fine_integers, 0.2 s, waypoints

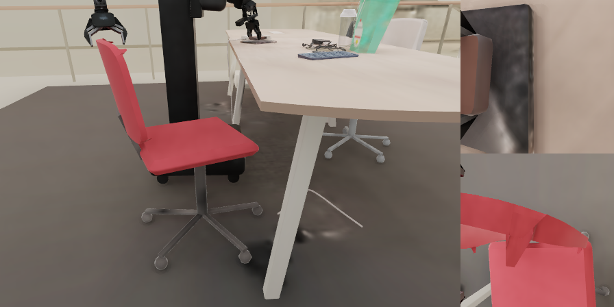R -418 -655 79, 14 -27 -95, 93 36 3, 106. L 229 414 29, 24 19 -95, -63 77 -1, 73. Camera 17 -1898 202, 1 91 -41, 100 -2 -1
-41820,-65550,7853,16207,23573,-2147,10631,22909,41410,2947,-9557,26723,1440,7266

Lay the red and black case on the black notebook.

-41722,-65523,6878,16243,23541,-2161,10660,22808,41322,2338,-9583,26713,1431,3148
